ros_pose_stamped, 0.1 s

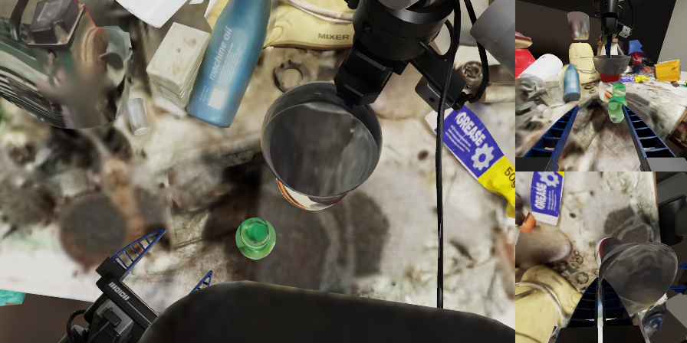R 425 -81 187, -16 7 -98, -89 42 18, 5. L 191 116 122, 83 -55 -4, -55 -83 1, 81. Camera 130 5 928, 23 3 -97, 13 -99 0
right_pose: {position: {x: 0.4245, y: -0.0807, z: 0.1868}, orientation: {x: 0.534, y: -0.841, z: -0.073, w: 0.048}}
right_gripper: {position: 0.0054}
left_pose: {position: {x: 0.1910, y: 0.1162, z: 0.1220}, orientation: {x: 0.690, y: -0.207, z: 0.663, w: 0.202}}
left_gripper: {position: 0.0812}

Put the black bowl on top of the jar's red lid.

right_pose: {position: {x: 0.4264, y: -0.0825, z: 0.1814}, orientation: {x: 0.534, y: -0.840, z: -0.079, w: 0.054}}
right_gripper: {position: 0.0000}
left_pose: {position: {x: 0.1912, y: 0.1162, z: 0.1219}, orientation: {x: 0.690, y: -0.206, z: 0.664, w: 0.202}}
left_gripper: {position: 0.0820}
